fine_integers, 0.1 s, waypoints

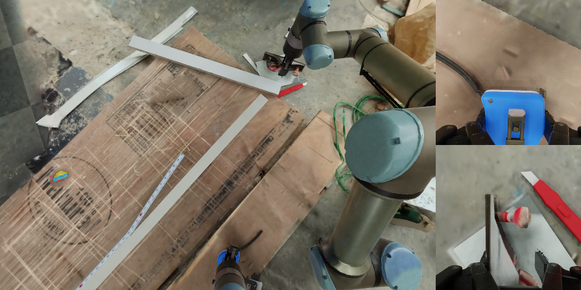R 631 -548 -28, -3 6 -100, -42 90 7, 58. L 283 132 25, 0 0 -100, -47 88 0, 65. Camera 484 -23 842, 12 -12 -99, -70 -71 0
63127,-54844,-2772,6786,-30464,-1042,5832,28333,13189,2489,7640,-30444,29,6521

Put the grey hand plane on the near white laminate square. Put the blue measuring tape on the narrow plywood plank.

63164,-54873,-2443,6620,-30558,-1037,8760,28356,13133,2707,7607,-30436,45,8722
